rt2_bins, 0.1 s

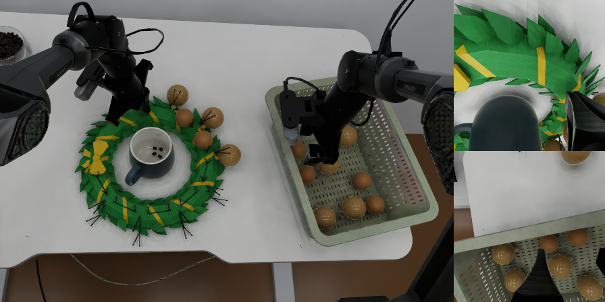R 336 -260 137, -10 11 -99, 99 -3 -10, 60. L 458 58 53, 1 -32 -95, 87 -47 17, 0. Camera 5 0 850, 41 -13 -90, -5 -99 12

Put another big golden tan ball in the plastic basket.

0 130 147 124 124 124 133 78 128 128 127 128 128 128 254
